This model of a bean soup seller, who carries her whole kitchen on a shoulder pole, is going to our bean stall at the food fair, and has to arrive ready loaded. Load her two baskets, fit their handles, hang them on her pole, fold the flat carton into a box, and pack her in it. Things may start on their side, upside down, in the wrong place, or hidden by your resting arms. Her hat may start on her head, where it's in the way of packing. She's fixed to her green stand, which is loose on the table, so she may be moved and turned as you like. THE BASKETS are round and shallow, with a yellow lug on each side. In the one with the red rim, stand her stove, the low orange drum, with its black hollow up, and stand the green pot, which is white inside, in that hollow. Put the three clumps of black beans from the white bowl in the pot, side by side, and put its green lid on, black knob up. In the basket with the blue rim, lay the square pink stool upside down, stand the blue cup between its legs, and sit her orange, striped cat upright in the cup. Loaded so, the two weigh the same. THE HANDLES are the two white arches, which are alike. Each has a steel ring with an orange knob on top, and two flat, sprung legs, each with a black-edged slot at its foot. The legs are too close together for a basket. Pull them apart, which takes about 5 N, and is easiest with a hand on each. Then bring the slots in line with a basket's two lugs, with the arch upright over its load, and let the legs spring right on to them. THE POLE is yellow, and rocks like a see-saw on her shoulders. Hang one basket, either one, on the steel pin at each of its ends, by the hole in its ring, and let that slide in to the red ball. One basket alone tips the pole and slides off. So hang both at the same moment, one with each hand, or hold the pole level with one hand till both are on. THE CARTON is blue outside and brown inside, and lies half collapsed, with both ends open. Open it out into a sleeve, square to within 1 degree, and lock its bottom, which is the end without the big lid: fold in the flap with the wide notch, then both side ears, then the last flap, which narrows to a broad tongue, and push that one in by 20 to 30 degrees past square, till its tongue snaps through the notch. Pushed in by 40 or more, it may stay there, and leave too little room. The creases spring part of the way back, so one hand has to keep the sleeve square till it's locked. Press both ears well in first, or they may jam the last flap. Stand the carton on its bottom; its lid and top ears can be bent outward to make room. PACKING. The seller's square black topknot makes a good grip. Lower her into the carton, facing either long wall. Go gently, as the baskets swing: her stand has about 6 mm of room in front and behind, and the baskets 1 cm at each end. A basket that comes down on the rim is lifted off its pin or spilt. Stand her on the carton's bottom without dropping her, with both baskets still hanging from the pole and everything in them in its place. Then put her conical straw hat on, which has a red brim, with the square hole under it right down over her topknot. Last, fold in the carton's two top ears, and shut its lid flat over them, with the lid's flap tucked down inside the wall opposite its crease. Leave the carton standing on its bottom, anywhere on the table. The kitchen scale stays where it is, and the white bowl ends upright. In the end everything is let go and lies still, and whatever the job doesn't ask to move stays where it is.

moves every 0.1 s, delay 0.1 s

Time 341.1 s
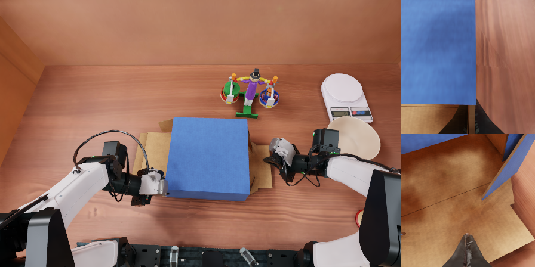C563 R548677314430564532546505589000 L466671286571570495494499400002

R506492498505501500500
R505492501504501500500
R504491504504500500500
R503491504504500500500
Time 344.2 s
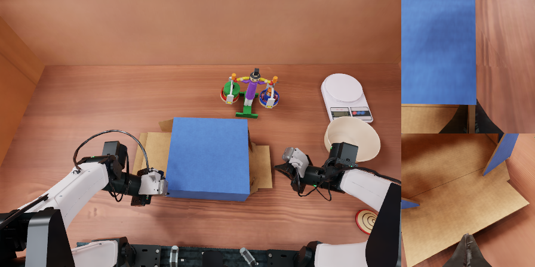C563 R556676306431561540553504585000 L466671286571570495493499400002

R516504475506501504500
R502513486507498502500
R490524492506496500500
R478522492501497502500
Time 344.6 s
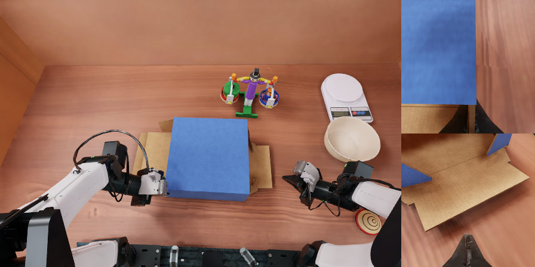C563 R561678299431557545556501583000 L466671286571570495493499400002

R470512492496498504500
R471495494494499505500
R476482496494501504500
R480475499496502503500
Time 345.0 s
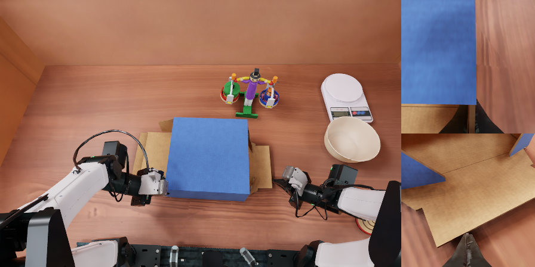C563 R554681298430555545552497585000 L466671286571571495493499400002

R479476498495502502500
R478482496494502502500
R481488497494502501500
R484493497493503501500
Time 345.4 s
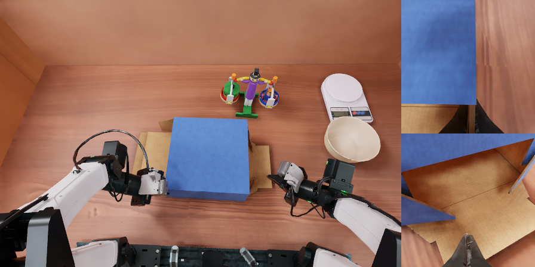C563 R547672298428553545551496586000 L466671286571571495493499400002

R490499498493503500500
R492501498494503500500
R492502499495503499500
R491501499496502499500
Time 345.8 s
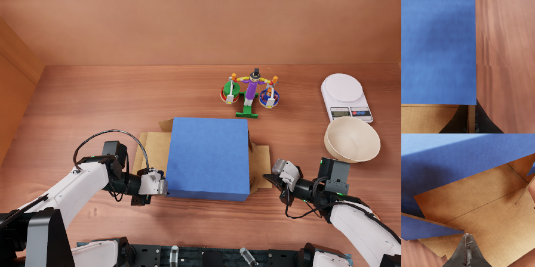C563 R543669298428553544552500585000 L466671286571571495493499400002

R491501500496502499500
R492502500497502499500
R492502499497502499500
R493502499497502499500
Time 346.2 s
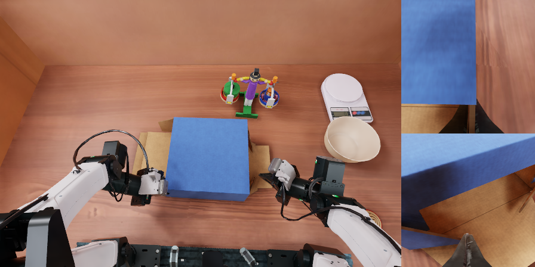C563 R540668298428553544552500585000 L466671286571571495493499400002

R496503499497502498500
R498504500497502498500
R499504500497502498500
R500504500498501498500
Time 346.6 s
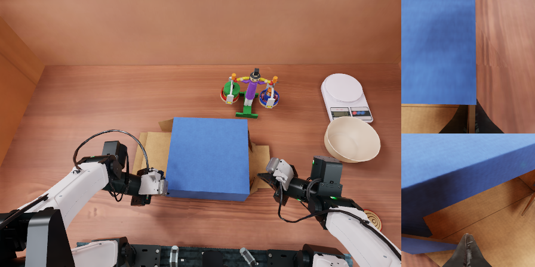C563 R539667298428553544553501585000 L466671286571571495493499400002

R500504500
R499504500
R499504500
R500504499
R500504499
R499504500
R499504500
R500504499
R499504499
R499504499
R499504499
R500504499
R499505499
R500504500
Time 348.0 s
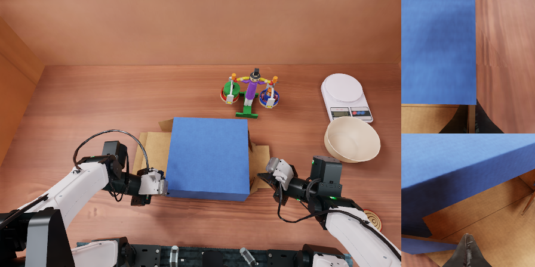C563 R539668298428554544553501585000 L466671286571571495493499400002

R500504499
R500504499
R500504499
R500504499
R500503500
R500503500
R499503499
R499503499
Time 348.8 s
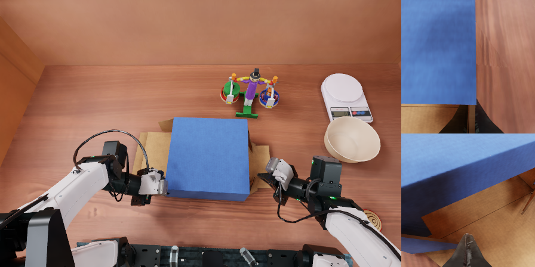C563 R539668298429554545553501585000 L466671286571571495493499400002

R499503499
R500503499
R500503499
R494502499500494503500
R489501498501487507500
R484499497503481510500
